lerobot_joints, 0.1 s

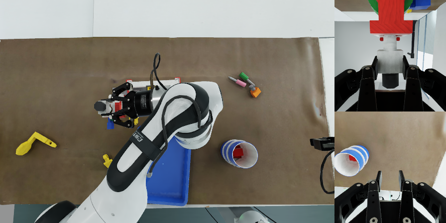R joints -5 -23 -2 -121 -1 97 -10, 430 -455 307, -1 0 -100, 9 -100 0, 36. L joints -49 42 -1 -58 60 49 60, 539 196 299, -5 96 -26, -100 -5 0, 41. Camera 459 2 858, 12 0 -99, -1 -100 0
{"right_j1.pos": -4.5, "right_j2.pos": -23.3, "right_j3.pos": -2.3, "right_j4.pos": -120.7, "right_j5.pos": -1.1, "right_j6.pos": 97.2, "right_j7.pos": -9.7, "right_grip.pos": 41, "left_j1.pos": -48.9, "left_j2.pos": 41.5, "left_j3.pos": -0.9, "left_j4.pos": -58.1, "left_j5.pos": 60.1, "left_j6.pos": 49.0, "left_j7.pos": 60.3, "left_grip.pos": 47}

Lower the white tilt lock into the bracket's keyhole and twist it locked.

{"right_j1.pos": -4.5, "right_j2.pos": -23.3, "right_j3.pos": -2.3, "right_j4.pos": -120.7, "right_j5.pos": -1.1, "right_j6.pos": 97.2, "right_j7.pos": -9.7, "right_grip.pos": 41, "left_j1.pos": -48.8, "left_j2.pos": 42.3, "left_j3.pos": -0.9, "left_j4.pos": -57.8, "left_j5.pos": 59.8, "left_j6.pos": 49.1, "left_j7.pos": 59.8, "left_grip.pos": 1}
